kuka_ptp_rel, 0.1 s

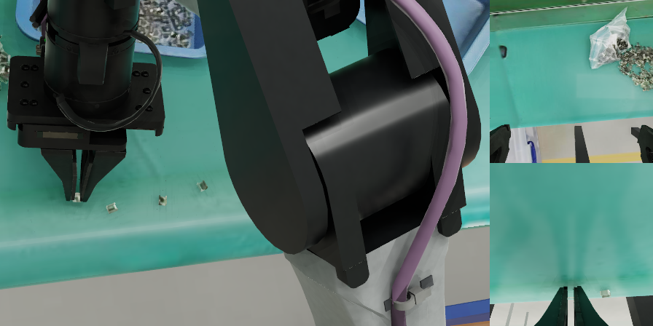R joints 26 134 98 -75 -11 26, 300 -50 16, -41 2 -91, -4 -100 0, 4. L joints 13 73 90 -78 6 11, 275 277 316, 49 1 -87, 2 -100 -1, 90. Camera 3 3 714, 40 -23 -89, -9 -97 21

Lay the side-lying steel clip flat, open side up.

R: GRIP(17.7)
